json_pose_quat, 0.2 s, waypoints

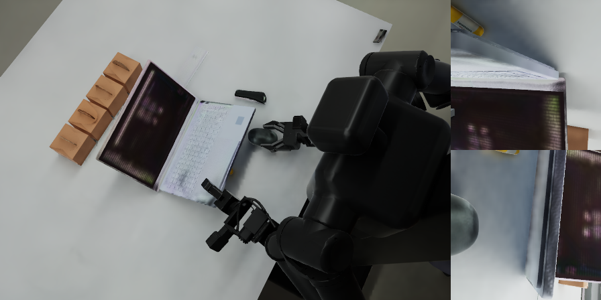R 234 -101 38, 86 33 -40, 36 -93 0, 63. L 294 159 132, 79 -28 -54, 58 8 81, 63. Camera 135 360 1325, 14 -26 -95, -87 -48 0
{"right": {"position": [0.234, -0.101, 0.038], "rotation": [0.098, -0.823, -0.152, -0.539], "gripper": 0.063}, "left": {"position": [0.294, 0.159, 0.132], "rotation": [0.423, 0.641, 0.600, 0.223], "gripper": 0.063}}

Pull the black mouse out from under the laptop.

{"right": {"position": [0.208, -0.129, 0.039], "rotation": [0.096, -0.825, -0.153, -0.536], "gripper": 0.022}, "left": {"position": [0.294, 0.160, 0.132], "rotation": [0.422, 0.642, 0.600, 0.223], "gripper": 0.062}}
